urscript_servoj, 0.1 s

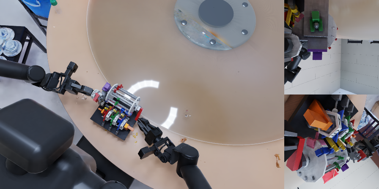R joints 133 -108 -78 -100 18 -34 -22, 278 -147 113, 33 91 -27, 64 0 77, 17. L joints 125 101 72 -112 125 15 -47, 265 141 179, 26 -97 0, 1 0 100, 42. Camera 162 -221 1010, 26 16 -95, 52 -85 0
servoj([2.3140, -1.8937, -1.3674, -1.7408, 0.3144, -0.5991, -0.3908]) # right
rq_move(214) # right
servoj([2.1870, 1.7686, 1.2599, -1.9622, 2.1792, 0.2685, -0.8224]) # left
rq_move(155) # left

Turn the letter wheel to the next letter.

servoj([2.3052, -1.8526, -1.3703, -1.7987, 0.3082, -0.5863, -0.3723]) # right
rq_move(255) # right
